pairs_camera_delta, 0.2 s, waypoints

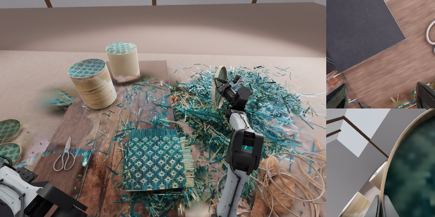R 292 -156 854, -45 -77 46, 51 20 83, 4. L -559 313 614, -37 53 76, 39 -66 64, 71. Camera 847, -1 -70 -71

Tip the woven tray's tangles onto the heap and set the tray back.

R: position x=-40 y=-1 z=-9 rotation rx=-3.3 ry=+6.7 rz=-7.2 grip=-4 | L: position x=+0 y=+0 z=+0 grip=-1
